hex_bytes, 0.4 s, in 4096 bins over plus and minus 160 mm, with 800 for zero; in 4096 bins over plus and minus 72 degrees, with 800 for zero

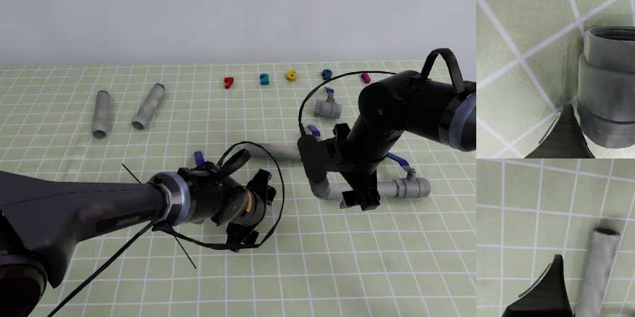R 168 451 297, -3 99 15, -15 -15 98, 69. L 27 527 274, 28 91 29, 43 -39 81, 55. Camera 551, -2 78 62, 100 2 0

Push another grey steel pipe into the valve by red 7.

8008008008008008004D37FE7FA803800800800726
